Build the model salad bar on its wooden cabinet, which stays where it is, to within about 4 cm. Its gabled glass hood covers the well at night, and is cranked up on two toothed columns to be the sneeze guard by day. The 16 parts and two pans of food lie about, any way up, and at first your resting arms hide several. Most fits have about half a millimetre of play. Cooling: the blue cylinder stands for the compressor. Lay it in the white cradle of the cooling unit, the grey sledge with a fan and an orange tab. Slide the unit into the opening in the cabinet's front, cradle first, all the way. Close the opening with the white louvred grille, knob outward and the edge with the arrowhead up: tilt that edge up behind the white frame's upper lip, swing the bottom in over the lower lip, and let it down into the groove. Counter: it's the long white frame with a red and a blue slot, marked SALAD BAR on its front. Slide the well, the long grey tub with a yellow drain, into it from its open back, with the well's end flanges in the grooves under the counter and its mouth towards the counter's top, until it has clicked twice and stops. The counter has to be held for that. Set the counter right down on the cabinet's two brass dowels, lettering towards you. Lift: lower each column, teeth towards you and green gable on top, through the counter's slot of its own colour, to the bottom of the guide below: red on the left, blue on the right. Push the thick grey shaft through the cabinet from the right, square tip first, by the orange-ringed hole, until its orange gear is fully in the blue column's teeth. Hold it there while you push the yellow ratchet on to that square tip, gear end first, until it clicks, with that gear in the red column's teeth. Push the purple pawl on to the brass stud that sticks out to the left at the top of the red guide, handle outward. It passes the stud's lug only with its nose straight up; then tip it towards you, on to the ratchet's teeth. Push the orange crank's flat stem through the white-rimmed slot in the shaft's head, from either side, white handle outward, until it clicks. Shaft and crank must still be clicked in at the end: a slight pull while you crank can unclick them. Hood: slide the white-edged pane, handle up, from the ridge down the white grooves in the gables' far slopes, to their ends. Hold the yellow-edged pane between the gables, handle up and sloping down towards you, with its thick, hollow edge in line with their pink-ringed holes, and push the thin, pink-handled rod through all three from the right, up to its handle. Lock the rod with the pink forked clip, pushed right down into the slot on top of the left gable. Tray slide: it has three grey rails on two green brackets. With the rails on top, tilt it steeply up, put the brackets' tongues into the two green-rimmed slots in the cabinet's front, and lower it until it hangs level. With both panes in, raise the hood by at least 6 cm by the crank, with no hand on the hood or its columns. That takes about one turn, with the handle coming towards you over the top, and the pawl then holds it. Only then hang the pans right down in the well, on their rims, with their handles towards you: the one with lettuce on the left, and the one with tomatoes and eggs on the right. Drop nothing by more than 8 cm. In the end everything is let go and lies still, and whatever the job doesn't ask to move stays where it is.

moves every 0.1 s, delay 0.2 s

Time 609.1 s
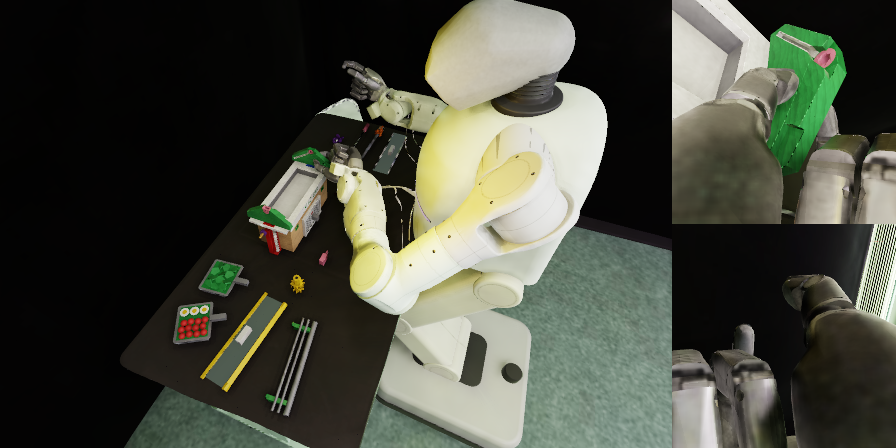C549 R508640533418449473538487409037e624662485 L487675461411500545545494589024e524653338

L511500493
L507500495
L509491494
L513482492
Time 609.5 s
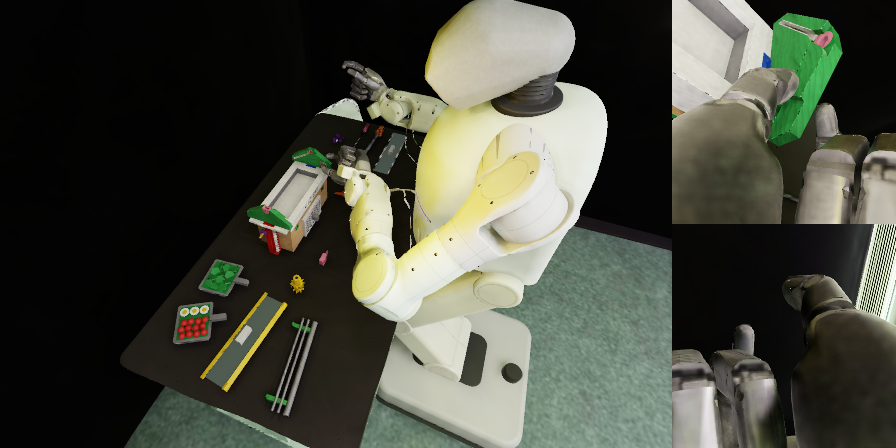C549 R508640533418449473538487409037e624662485 L492674459411500545545494589024e525653335

L508471495
L501462499
L499457500
L499458499
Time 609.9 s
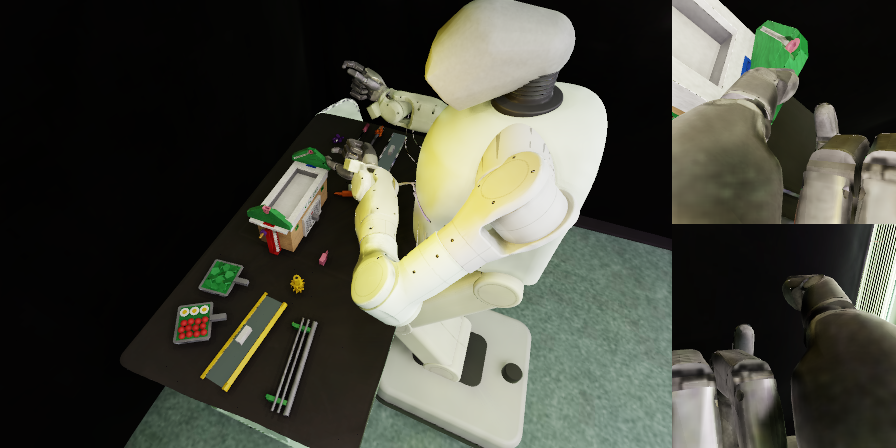C549 R508640533418449473538487409037e624662485 L496665457411500545545494589024e524651332

L499476499
L499494500
hold
hold
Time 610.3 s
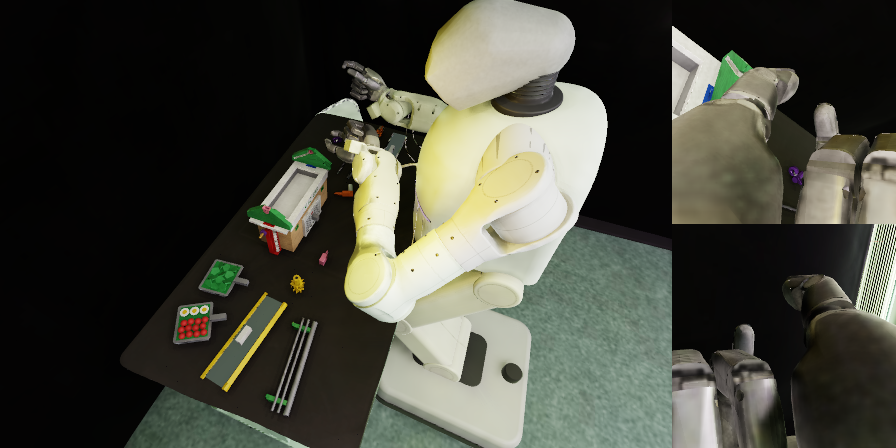C549 R508640533418449473538487409037e624662485 L495652457411500545545494589024e521648332

hold
L495500497499499500500e501500498
L483500488499496500500e503502493
L466501475498492499500e507503485
L451503462497488499500e510504478
L441505448496485500500e513503473
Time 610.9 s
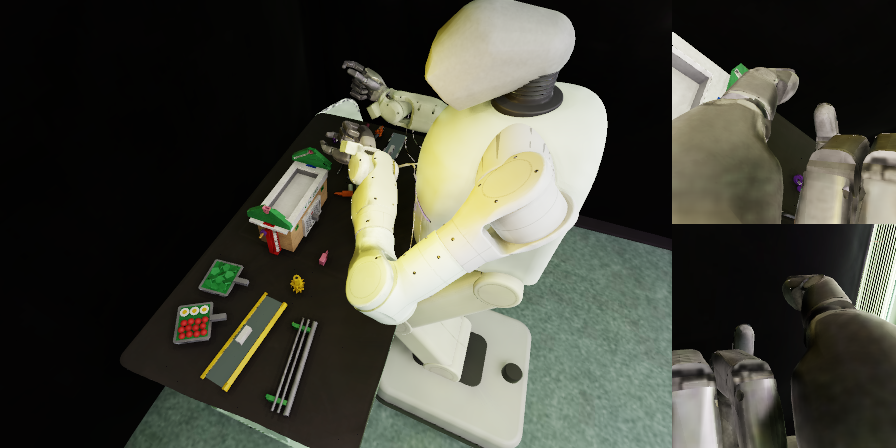C549 R508640533418449473538487409037e624662485 L490652453409501541541495591024e523649329

L436505434494484500500e516501468
L434504421493483501500e518499465
L436502411491482502500e519496464
L441499404489482502500e519493465
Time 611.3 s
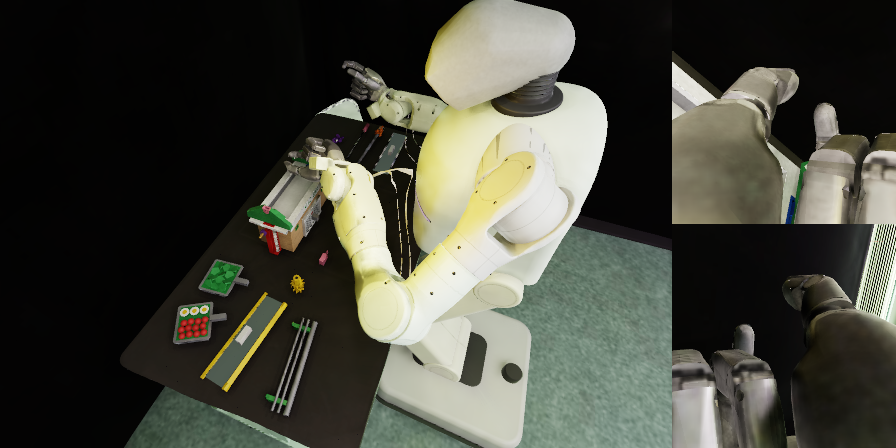C549 R508640533418449473538487409037e624662485 L464653428402503520520502598024e528649318

L449494402489483502500e519490466
L458489405489484503500e518487469
L467485412488486504500e516486473
L476482424489488503500e513486477
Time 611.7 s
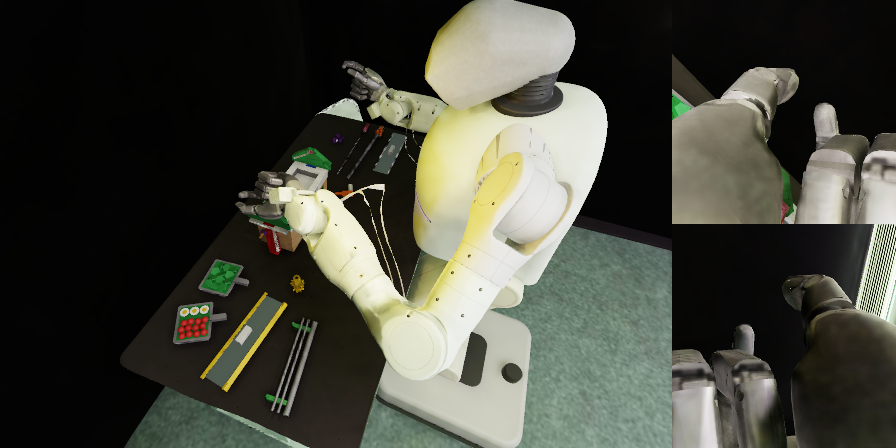C549 R508640533418449473538487409037e624662485 L441651388400501494494517598024e536646303

L483482438491491503500e510487482
L489485455493494502500e508489487
L494491474495496501500e504493492
L498497491e501497497
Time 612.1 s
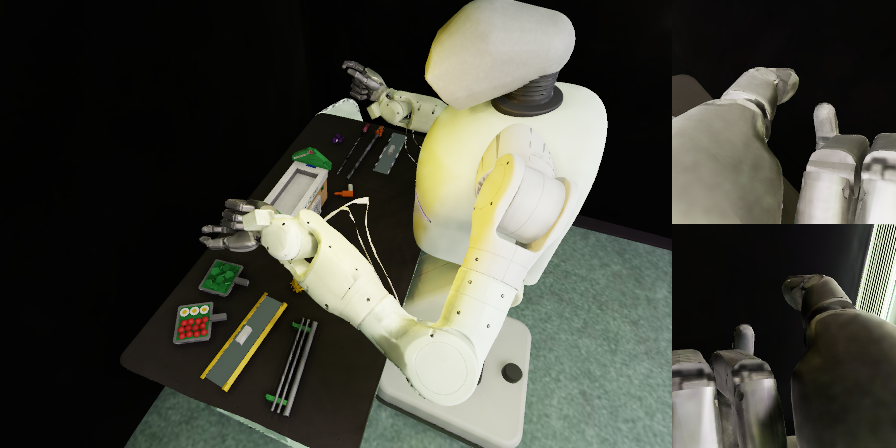C549 R508640533418449473538487409037e624662485 L431644358403494478477530593024e542641294

hold
hold
hold
hold
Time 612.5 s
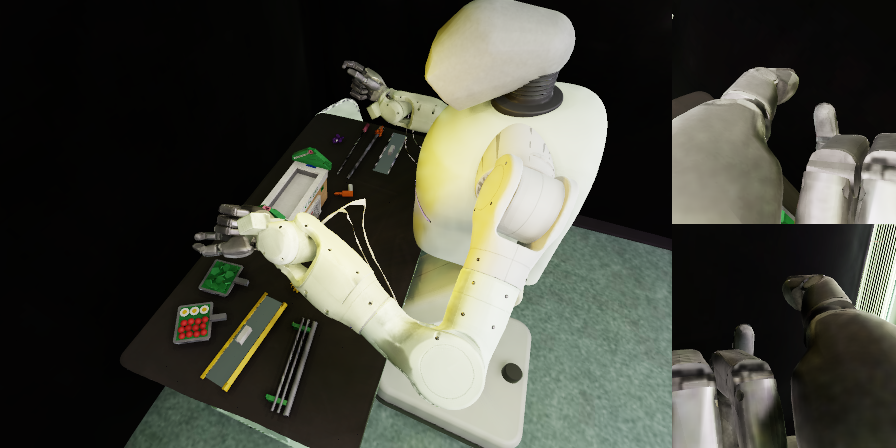C549 R508640533418449473538487409037e624662485 L430642354403493476475533591024e542639293

R499500498501499499500e500499501
R494502491504496496500e501497504
R488505481508493492500e501495508
R484509472512490488500e502492511
R482516465516487485500e502489514
R483525461520486481500e503487517
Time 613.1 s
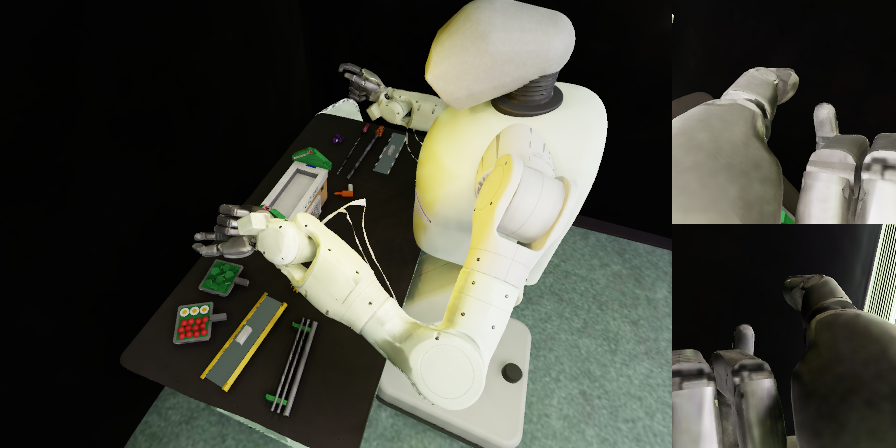C549 R505642527417459463544491411038e624660487 L430642354403493476475533591024e542639293

R487534460522485477500e504484518
R493543463525485475500e504482519
R501551469528486473500e504480520
R509558478529487471500e504478520
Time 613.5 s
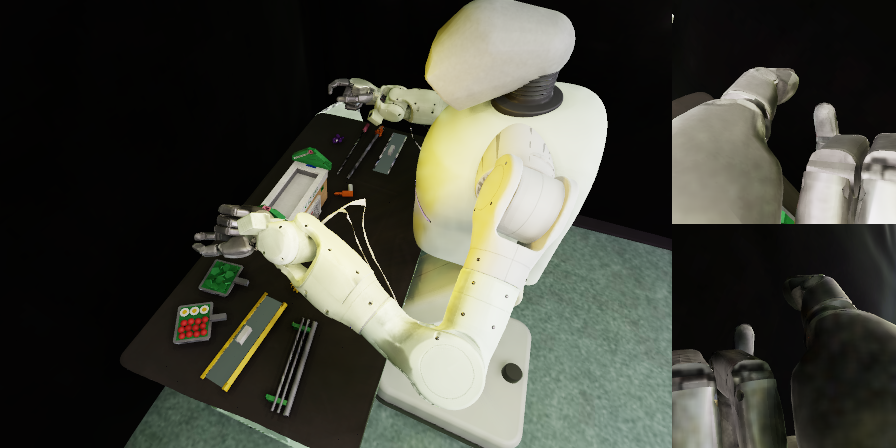C549 R499655510421500438562501421038e626655494 L430642354403493476475533591024e542639293

R518561490531488470500e504477520
R527561503533490471500e505476519
R534557517534492472500e505475517
R539549528534494473500e505474516
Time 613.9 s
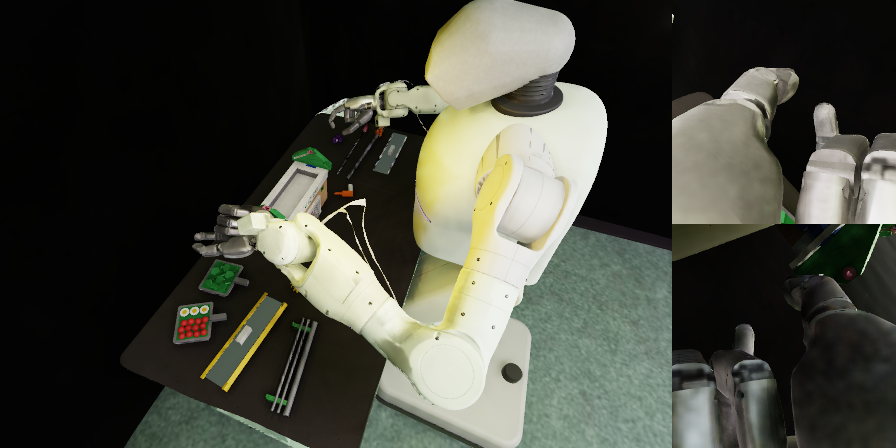C549 R504681503447560440577504436038e627645502 L430642354403493476475533591024e542639293

R541539537534495475500e504474514
R541529543533495477500e504476512
R539518546531496480500e504477510
R535509544528497484500e504479509
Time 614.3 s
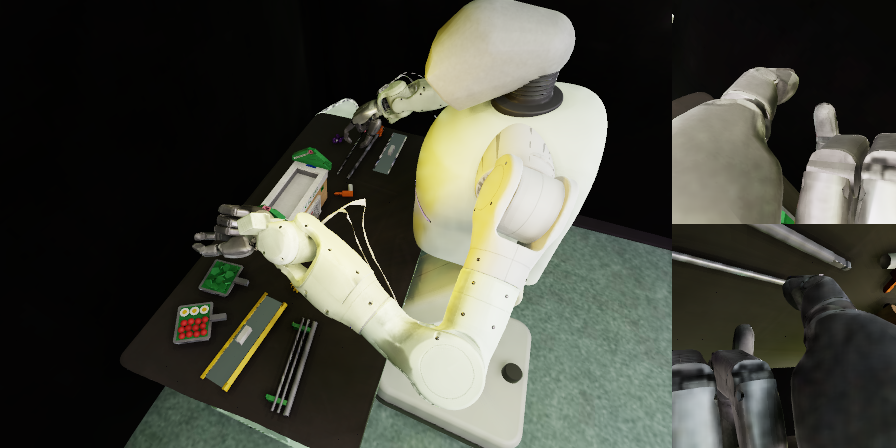C549 R521701516483596478584503445038e629635509 L430642354403493476475533591024e542639293

R529502539525498487500e503482507
R523498532520498490500e502485505
R516496524514498493500e502489504
R510498514508499496500e501494502
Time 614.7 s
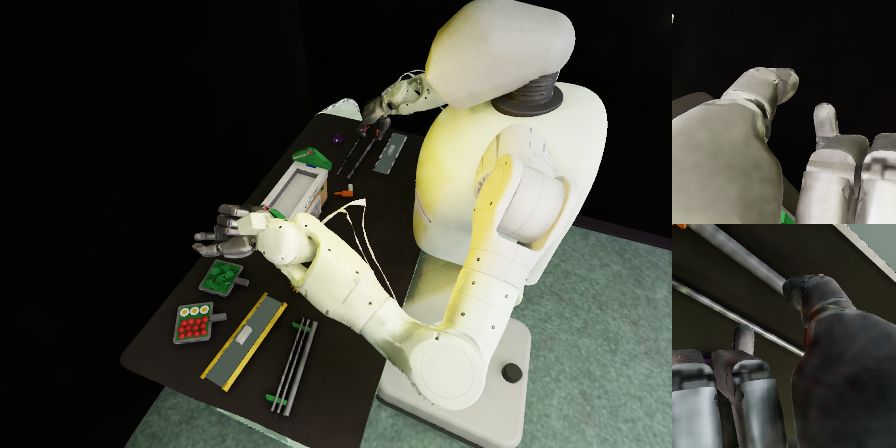C549 R535704534505598518587505450038e630627512 L430642354403493476475533591024e542639293

R504499505503500498500e500498501
hold
hold
hold
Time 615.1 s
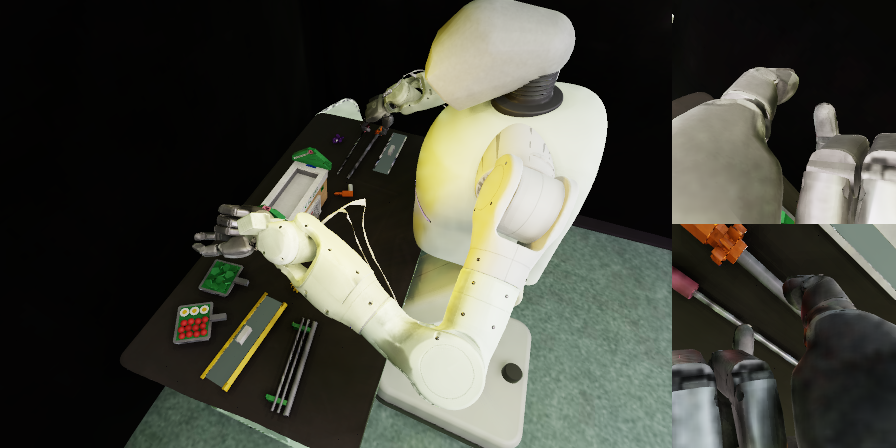C549 R539703539510596528587505452038e631624513 L430642354403493476475533591024e542639293

hold
R500500501500500500488
R500500501500500500488
R500500500500500500494
hold
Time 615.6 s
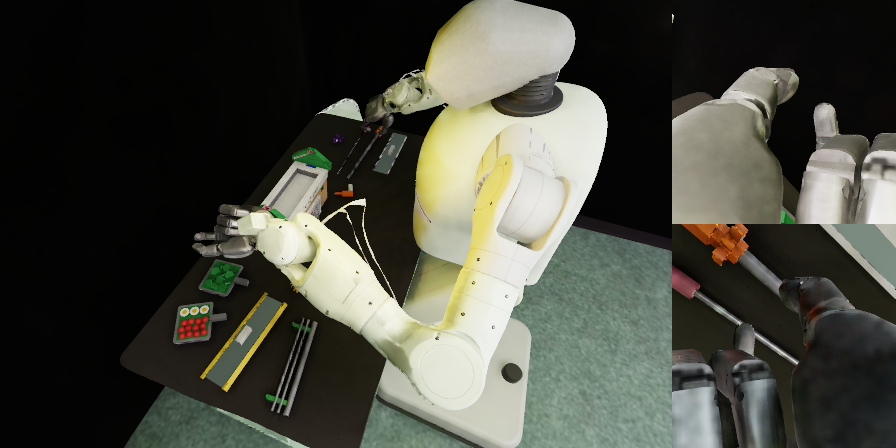C549 R539703539510596528587505452030e630624513 L430642354403493476475533591024e542639293

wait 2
R501504502
R502508503
R502509503
R502508503
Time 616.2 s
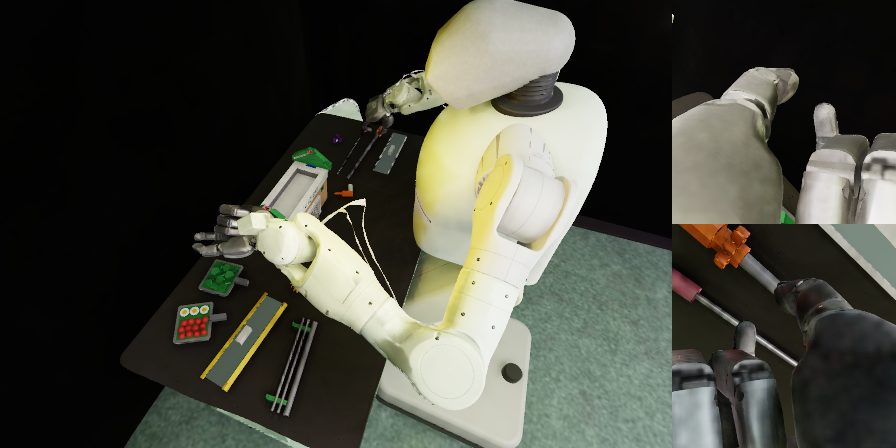C549 R539704540510595528587505452027e630625513 L430642354403493476475533591024e542639293

R501508502e496495503
R501507501e495493504
R500502503
R500503502
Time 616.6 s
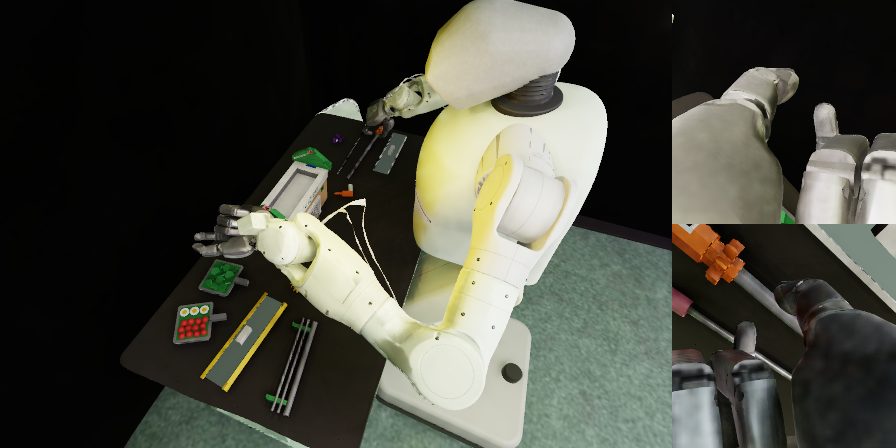C549 R540708541510596528587504452027e629625513 L430642354403493476475533591024e542639293

R500504502
R500505501
R500505501
R500504501e496495503
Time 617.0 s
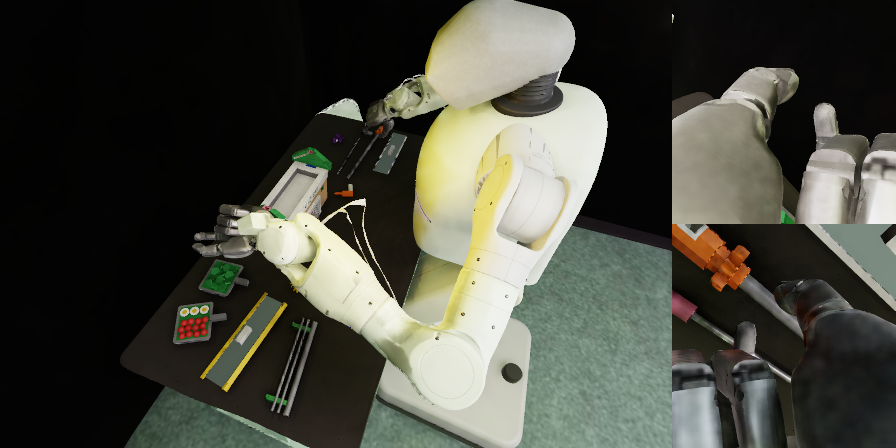C549 R540709542510595528587505452027e629625514 L430642354403493476475533591024e542639293

R500503500e495494503
R499501503
R500503501
R500503500
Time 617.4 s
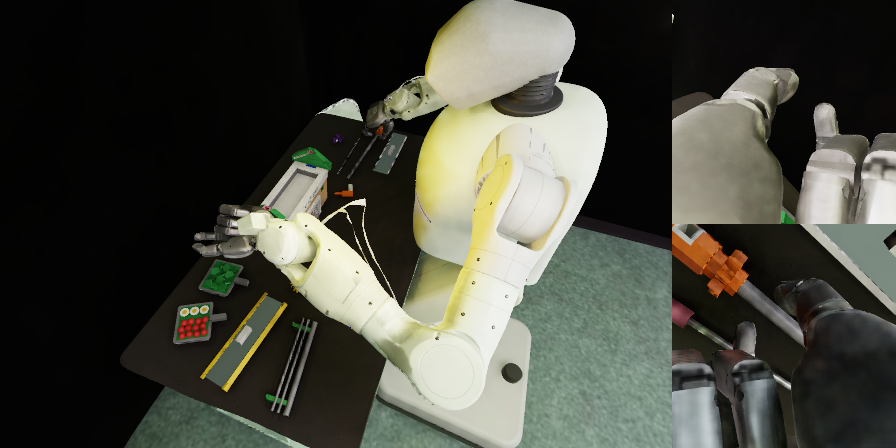C549 R540711542510595528587505452027e627624514 L430642354403493476475533591024e542639293

R500503501
R500503501
R500503500
R500503500e496496502
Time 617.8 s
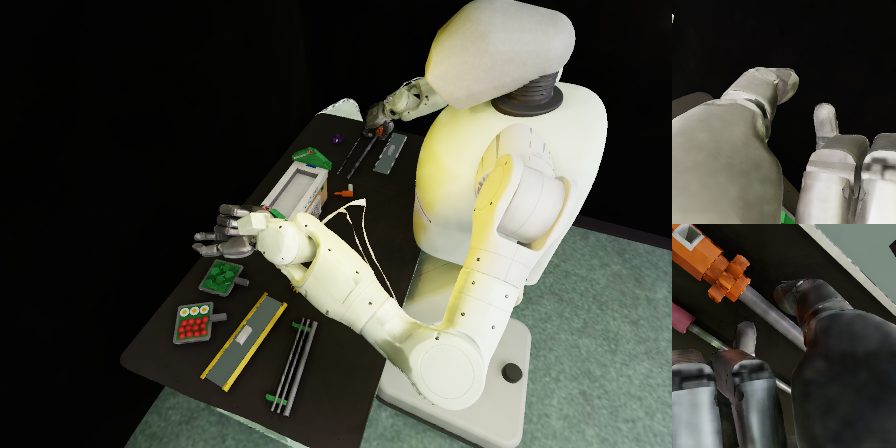C549 R540712543510595528587505451027e627624514 L430642354403493476475533591024e542639293

R499503499500500500487e495495503
R497501500500500501487
R497501499
R499501499500500500487
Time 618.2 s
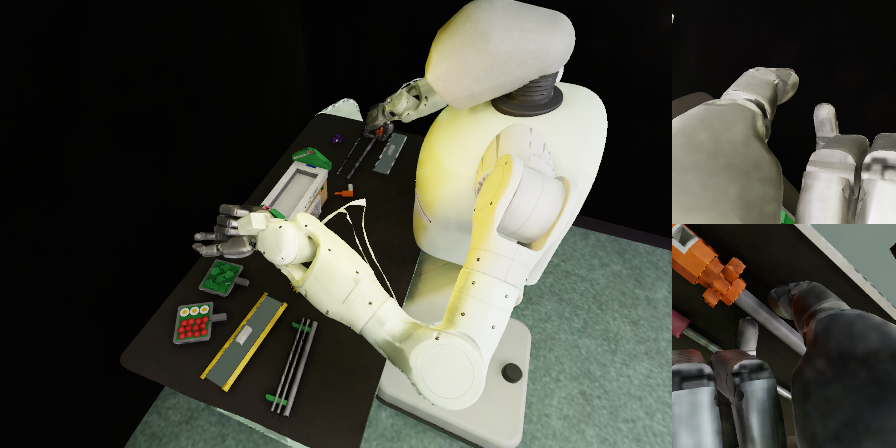C549 R540714543510595528587505452016e626624514 L430642354403493476475533591024e542639293

R500500500500500500487
R500500500500500500494
R500500500500500500494
R500500500500500500494
